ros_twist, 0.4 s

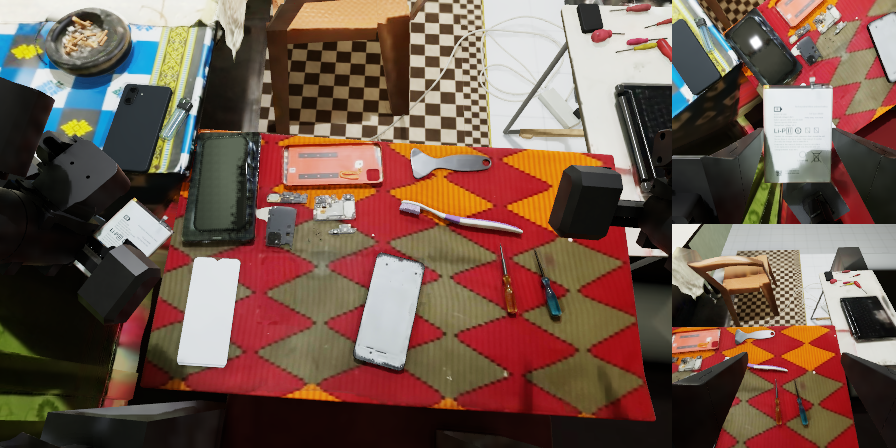R 354 -287 257, 71 2 -71, 1 -100 -2, 86. L 259 231 218, 23 -14 -96, -57 -82 -1, 60. Camera 133 -14 677, 34 3 -94, 8 -100 0

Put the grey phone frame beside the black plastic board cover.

right_twist: {linear: {x: -0.027, y: 0.226, z: -0.223}, angular: {x: 0.25, y: 0.62, z: -0.07}}
right_gripper: {position: 0.086}
left_twist: {linear: {x: 0.000, y: 0.000, z: 0.000}, angular: {x: 0.00, y: 0.00, z: 0.00}}
left_gripper: {position: 0.050}
